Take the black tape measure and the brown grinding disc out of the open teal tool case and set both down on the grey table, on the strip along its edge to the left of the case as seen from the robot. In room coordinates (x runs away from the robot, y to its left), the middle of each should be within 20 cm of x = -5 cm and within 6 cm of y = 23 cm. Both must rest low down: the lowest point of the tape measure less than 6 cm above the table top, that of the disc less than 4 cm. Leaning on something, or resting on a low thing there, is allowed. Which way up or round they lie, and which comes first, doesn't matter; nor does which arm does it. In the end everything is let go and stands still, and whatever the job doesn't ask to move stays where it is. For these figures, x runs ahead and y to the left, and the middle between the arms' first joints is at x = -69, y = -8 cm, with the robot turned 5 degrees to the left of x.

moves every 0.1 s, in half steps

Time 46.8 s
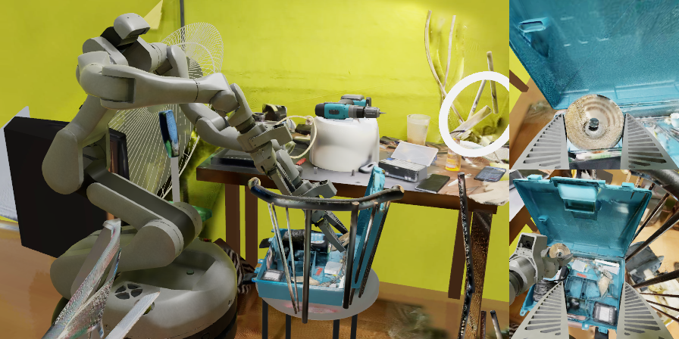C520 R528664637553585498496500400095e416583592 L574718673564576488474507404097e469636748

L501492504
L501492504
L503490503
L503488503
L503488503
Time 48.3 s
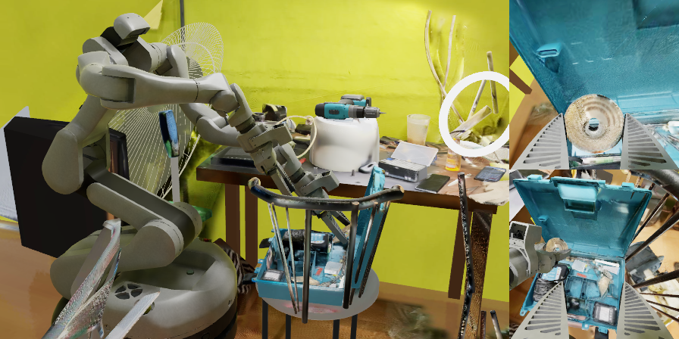C520 R528664637553585498496500400095e416583592 L576711674565575489475507403097e470635748

L494502496
L496506499
L498504501
L498504501
L498504501
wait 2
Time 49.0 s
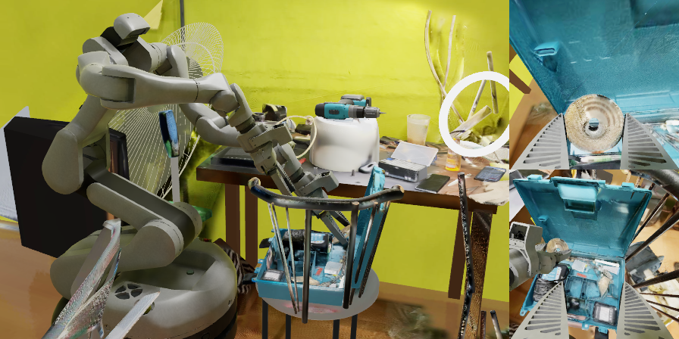C520 R528664637553585498496500400095e416583592 L575711673564576488475507403097e469636748

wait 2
L496474501
L493450505500502500500
L487426507501514502500
L481418513502526506500
L483416523503530508500
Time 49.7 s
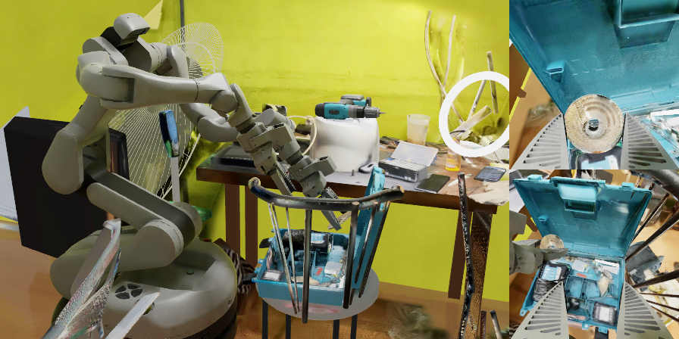C520 R528664638553585498496500400095e416583592 L571700674560578482466505406097e470636751

L484414521502532506500
L484412521502534506500
L493412532506534504500
L502402559509530507500e593352611
L509388579510526509500e584324604
